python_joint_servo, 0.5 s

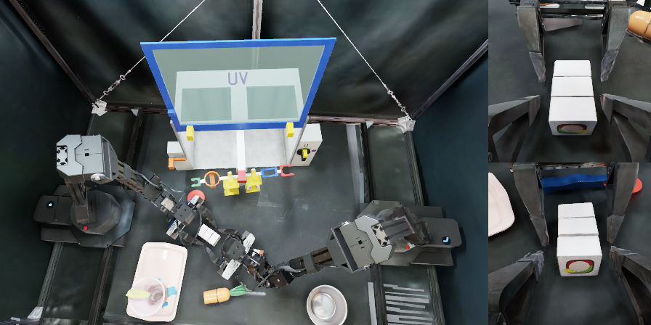R joints 22 41 13 73 -53 -37, -57 91 24, 49 80 -36, 85 -52 -1, 61. L joints 18 20 62 54 -56 -8, -35 118 18, -46 -74 -49, -85 52 1, 61. Camera -192 -4 1000, 39 2 -92, 6 -100 1
right.servo_j([0.390, 0.714, 0.225, 1.271, -0.931, -0.637])
right.gripper.move(0.061)
left.servo_j([0.317, 0.344, 1.089, 0.935, -0.974, -0.147])
left.gripper.move(0.061)

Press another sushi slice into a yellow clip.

right.servo_j([0.393, 0.713, 0.228, 1.273, -0.933, -0.635])
right.gripper.move(0.020)
left.servo_j([0.316, 0.355, 1.091, 0.937, -0.956, -0.147])
left.gripper.move(0.020)
